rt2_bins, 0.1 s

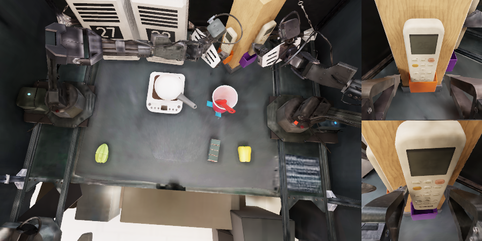R 224 -276 219, 75 48 -47, 53 -85 -2, 45. L 225 -143 167, 48 -70 -53, -82 -57 1, 68. Camera -266 -15 873, 26 1 -97, 7 -100 1

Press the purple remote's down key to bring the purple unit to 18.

0 128 128 128 128 128 128 255 128 128 128 128 128 128 0
